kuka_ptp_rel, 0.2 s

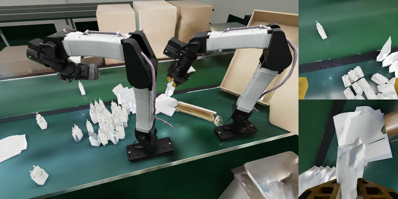R joints 53 86 74 -58 13 114, 231 38 179, 37 14 -92, -82 -42 -39, 14. L joints 60 90 88 -69 45 63, 265 442 263, 72 -14 -68, -18 -98 1, 94. Camera -361 305 613, 74 -19 -65, -24 -97 0

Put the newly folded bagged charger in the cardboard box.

R: PTP_REL {A1 -3.81, A2 -3.13, A3 -2.21, A4 -0.25, A5 1.21, A6 0.43}
R: GRIP(0.0)
